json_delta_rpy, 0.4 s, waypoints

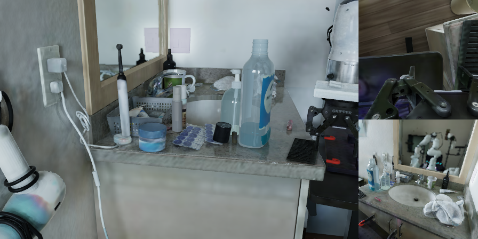R 158 294 8, 1 1 -100, 100 -10 1, 77. Camera 248 1118 315, 33 -90 -29, -94 -35 0

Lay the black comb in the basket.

{"arm": {"position": {"x": 24.8, "y": -4.5, "z": 33.1}, "rotation": {"roll": -0.8, "pitch": 0.6, "yaw": 0.4}, "grip": 0.95}}
